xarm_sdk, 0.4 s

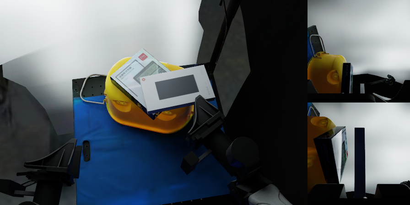R 470 -102 234, 86 50 -2, 3 0 100, 11. L 395 217 220, 98 -22 -2, 2 -1 100, 53. Camera 170 59 929, 40 -6 -91, -14 -99 0
right.set_servo_cartesian([470.5, -102.2, 233.8, 91.3, -0.7, 120.2])
right.set_gripper_position(131)
left.set_servo_cartesian([394.6, 217.3, 219.7, 91.2, -0.1, 77.6])
left.set_gripper_position(608)

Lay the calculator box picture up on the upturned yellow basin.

right.set_servo_cartesian([470.6, -102.5, 233.8, 91.3, -0.7, 120.1])
right.set_gripper_position(0)
left.set_servo_cartesian([386.8, 226.9, 215.4, 92.3, -0.4, 77.6])
